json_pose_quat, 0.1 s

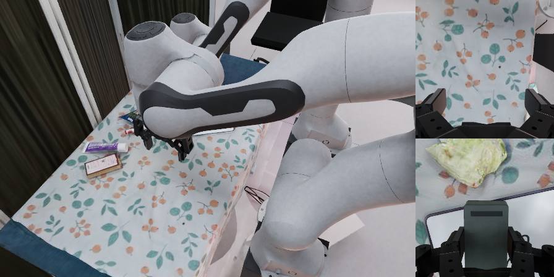R 495 -122 109, 10 3 -99, 35 -94 0, 42. L 329 249 297, 0 1 -100, -100 0 0, 85. Camera 39 636 898, 27 -59 -76, -91 -41 0
{"right": {"position": [0.495, -0.122, 0.109], "rotation": [0.007, -0.983, -0.176, -0.052], "gripper": 0.042}, "left": {"position": [0.329, 0.249, 0.297], "rotation": [0.003, -0.709, 0.705, 0.005], "gripper": 0.085}}

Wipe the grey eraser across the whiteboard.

{"right": {"position": [0.474, -0.097, 0.111], "rotation": [0.006, -0.984, -0.172, -0.049], "gripper": 0.002}}
